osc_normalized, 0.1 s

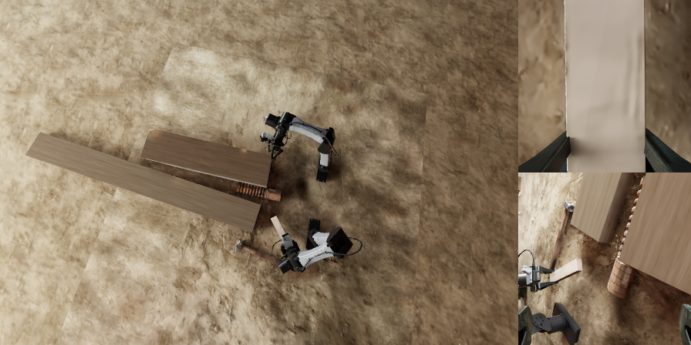R 379 -184 268, 21 80 -57, 27 -60 -75, 98. L 169 315 66, 22 -30 -93, -78 -62 2, 43. Camera 379 164 1339, 4 -20 -98, -98 -21 0

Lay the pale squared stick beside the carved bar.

[0.000, 0.000, 0.000, 0.000, 0.000, 0.000, -1.00, 0.008, -0.083, 0.014, -0.003, -0.001, 0.081, 1.00]
